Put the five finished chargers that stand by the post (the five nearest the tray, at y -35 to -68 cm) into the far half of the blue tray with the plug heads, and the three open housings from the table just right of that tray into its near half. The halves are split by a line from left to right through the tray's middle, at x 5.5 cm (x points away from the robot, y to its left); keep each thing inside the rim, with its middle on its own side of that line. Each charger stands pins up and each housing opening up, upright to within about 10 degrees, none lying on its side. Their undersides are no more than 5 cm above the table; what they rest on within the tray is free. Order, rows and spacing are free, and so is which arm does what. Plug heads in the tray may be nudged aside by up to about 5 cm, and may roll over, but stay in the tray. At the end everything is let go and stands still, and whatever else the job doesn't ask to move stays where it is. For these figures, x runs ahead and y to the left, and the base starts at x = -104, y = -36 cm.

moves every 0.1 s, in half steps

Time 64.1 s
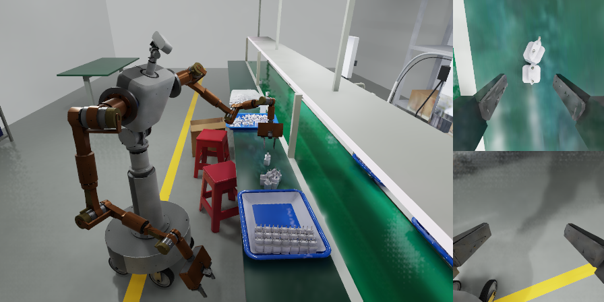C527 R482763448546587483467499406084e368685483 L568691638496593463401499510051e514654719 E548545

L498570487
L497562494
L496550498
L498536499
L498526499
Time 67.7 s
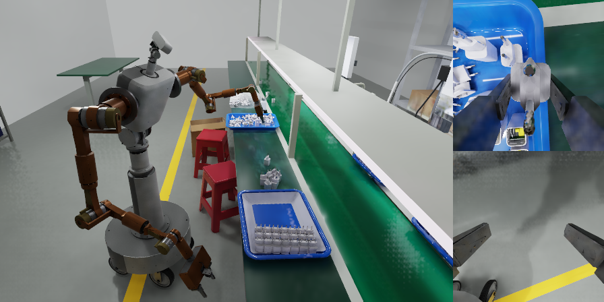C527 R482763448546587483467499406084e368685483 L575694769536593497491500400033e467648764 E548545

L501564541500492500490
L502552519
L499540502
L500526500
L499516502
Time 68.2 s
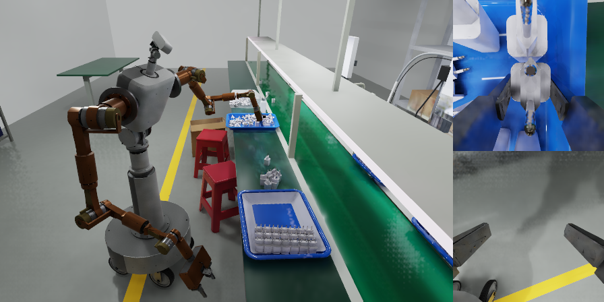C527 R482763448546587483467499406084e368685483 L575705773536593497494499400033e466651762 E548545

L500506500
hold
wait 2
L500500500500500500514
L500500500500500500510
hold
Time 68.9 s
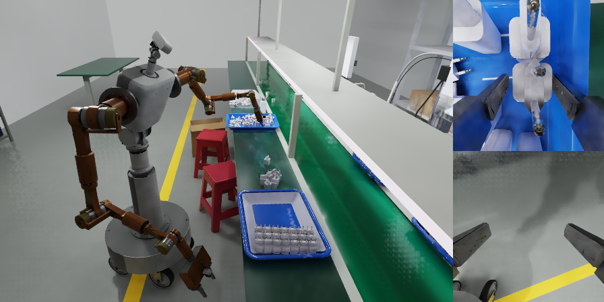C527 R482763448546587483467499406084e368685483 L575706773537593498494500400045e466651762 E548545

hold
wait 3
L500490500
L500478500
L500450496
L498428490500502500500
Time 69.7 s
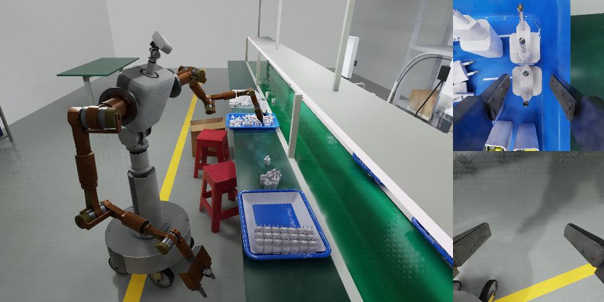C527 R482763448546587483467499406084e368685483 L576699771537593497492500400043e467650763 E548545

L497432462500506500500
L495440436
L492464406500508500500
L491486383500510500500
L490498376500510500500
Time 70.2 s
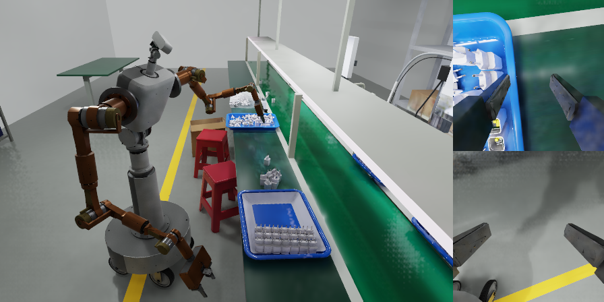C527 R482763448546587483467499405084e368685483 L574687749537593495486500401043e469650762 E548545

L491500374500512500500
L491500374500514500500
L491500374500514500500
L489500373500514500504
L491500374500514500500
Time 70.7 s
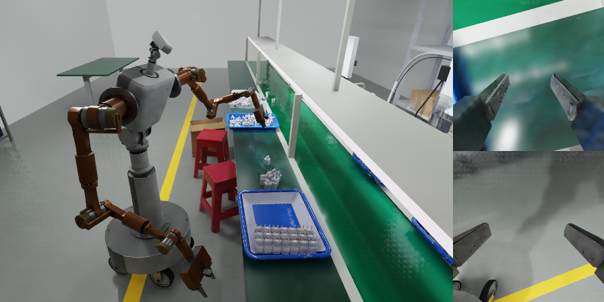C527 R482763448546587483467499405084e368685483 L571688715535593491474500404046e476656753 E548545

L492500372500514500500
L492500372498514499500
L491498374498514499500
L492498372500514500500
L492498372500514500505
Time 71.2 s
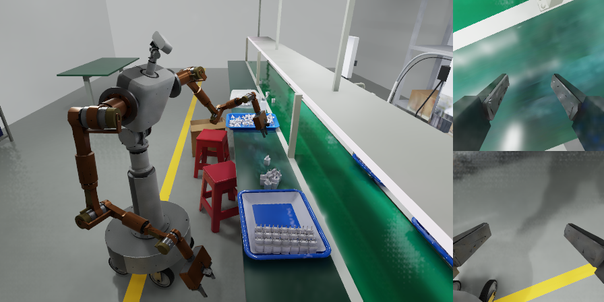C527 R482763448546587483467499405084e368685483 L568688680533593486461500408048e488663737 E548545

L492498372500514500505
L490498371500512500500
L491498369498510499500
L492498372498510499500
L493498375500510500500
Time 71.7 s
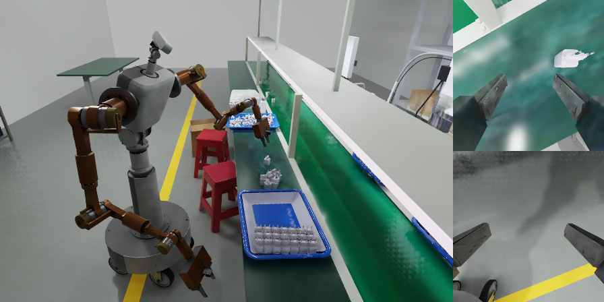C527 R482763448546587483467499405084e368685482 L565688646532593482451500413051e499667715 E548545

L493498393500508500500
L494498411e515508424
L496498442500502500500e508508446
L497498462
L499500484
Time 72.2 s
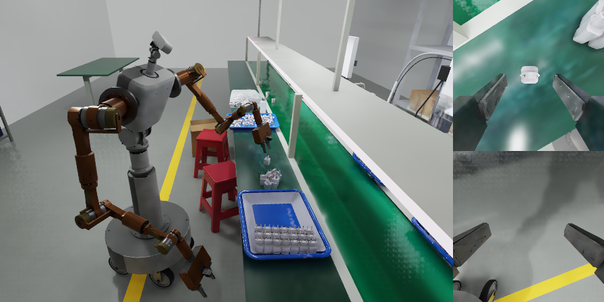C527 R482763448546587483467499406084e368685482 L564688627530593481448499415051e503668699 E548545

hold
hold
hold
L503512499
L506524497
L509548496
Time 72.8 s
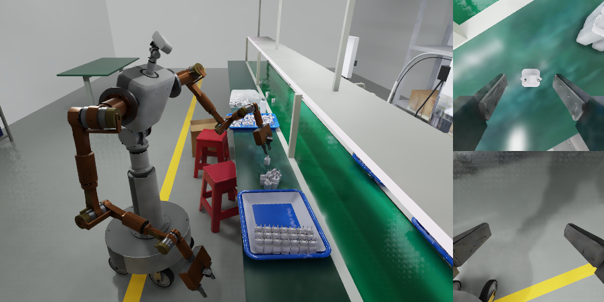C527 R482763448546587483467499406084e368685482 L565692627531593481449499414051e502669700 E548545

L509568496
L505562498
L500550500
L499534502
L499526502
